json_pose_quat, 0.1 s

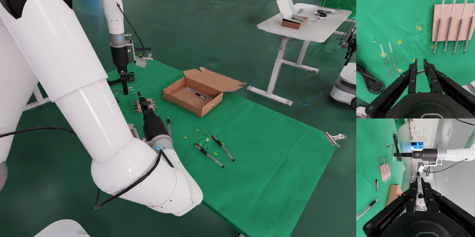R 299 -55 172, 47 88 0, 1 0 100, 8. L 410 214 45, -1 0 -100, -58 -82 0, 16. Camera -136 -627 663, 58 52 -63, 67 -74 0
{"right": {"position": [0.299, -0.055, 0.172], "rotation": [0.169, 0.173, 0.687, 0.685], "gripper": 0.008}, "left": {"position": [0.410, 0.214, 0.045], "rotation": [0.000, 0.953, -0.302, -0.007], "gripper": 0.016}}

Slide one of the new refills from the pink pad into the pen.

{"right": {"gripper": 0.000}, "left": {"position": [0.417, 0.168, 0.045], "rotation": [0.000, 0.948, -0.319, -0.001], "gripper": 0.017}}
